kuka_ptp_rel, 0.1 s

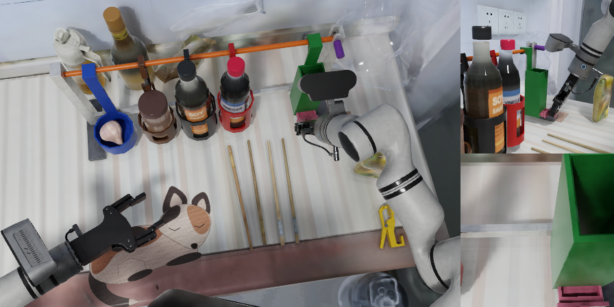R joints 66 97 -113 -62 51 74 24, 513 -95 46, 40 15 -90, 36 -93 0, 9. L joints 50 -95 89 120 57 58 271, 234 180 157, 72 -65 -26, -66 -75 5, 54. Camera 137 6 892, 31 7 -95, 21 -98 0

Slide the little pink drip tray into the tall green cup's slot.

R: PTP_REL {A1 0.48, A2 0.20, A3 0.06, A4 0.93, A5 0.07, A6 -0.26, A7 -0.29}
R: GRIP(0.0)
L: GRIP(54.5)
